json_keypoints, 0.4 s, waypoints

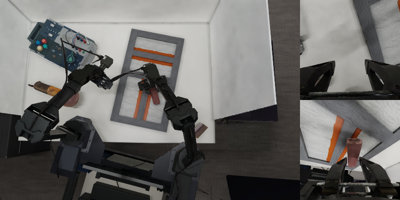R 308 -46 72, -31 -17 -94, 47 -88 0, 38. L 280 228 154, -2 1 -100, -35 -94 0, 56. Camera 85 -73 1202, 15 3 -99, 22 -98 0
{"right": {"points": [344.7, -26.0, 184.8, 293.8, -20.3, 72.5, 321.4, -71.5, 72.5]}, "left": {"points": [282.1, 227.6, 273.5, 266.8, 193.0, 153.5, 293.3, 264.0, 153.6]}}

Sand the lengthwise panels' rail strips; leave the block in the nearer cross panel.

{"right": {"points": [291.3, -36.9, 188.9, 248.6, -34.1, 76.4, 252.2, -53.7, 76.2]}, "left": {"points": [282.0, 227.5, 273.5, 266.5, 192.4, 153.5, 293.3, 264.3, 153.5]}}
